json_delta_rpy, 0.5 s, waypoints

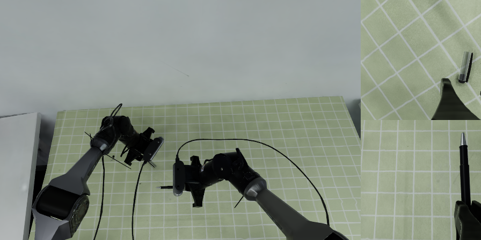R 260 -34 135, 0 49 -87, 100 -1 -1, 7. L 399 88 60, -4 -29 -96, -80 58 -14, 34. Camera 74 -34 895, 48 0 -88, -4 -100 -2

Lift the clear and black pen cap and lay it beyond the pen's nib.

{"right": {"position": {"x": -0.1, "y": 0.1, "z": 0.0}, "grip": 0.00}, "left": {"position": {"x": -15.0, "y": -5.9, "z": -49.4}, "rotation": {"roll": 3.3, "pitch": 4.9, "yaw": -0.9}, "grip": 0.32}}
